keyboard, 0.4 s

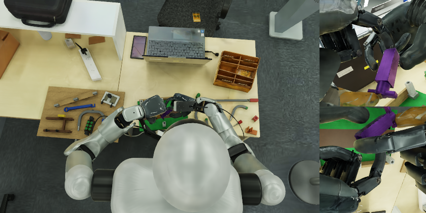R 40 1128 366, -73 50 -46, -59 -12 80, 32, tips 27 107 127, 18 145 136, 2 107 74, -19 110 78, -39 109 74. L 21 1131 363, 28 92 28, -76 39 -51, 61, tips 55 -99 122, 64 -168 128, 28 -105 67, 7 -114 72, -12 -119 68. Camera 1323, 0 94 33, 100 0 0

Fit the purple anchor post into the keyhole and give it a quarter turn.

R> x16 thumb 1 4 -2 index 0 -8 -3 L> s1 x43
